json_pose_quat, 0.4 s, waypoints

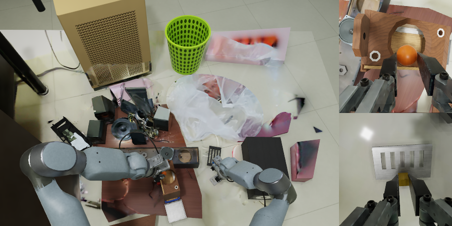R 440 -289 11, 0 1 -100, 58 -81 0, 14. L 389 41 330, 15 -33 -93, -92 -40 0, 24. Camera 74 -16 1528, 48 3 -88, 2 -100 -2
{"right": {"position": [0.440, -0.289, 0.011], "rotation": [0.003, -0.952, -0.307, -0.001], "gripper": 0.014}, "left": {"position": [0.389, 0.041, 0.330], "rotation": [0.100, 0.823, -0.538, 0.156], "gripper": 0.024}}

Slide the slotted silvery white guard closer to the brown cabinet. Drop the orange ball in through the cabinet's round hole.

{"right": {"rotation": [0.002, -0.952, -0.306, 0.000], "gripper": 0.032}, "left": {"position": [0.384, 0.027, 0.329], "rotation": [0.105, 0.815, -0.548, 0.157], "gripper": 0.013}}
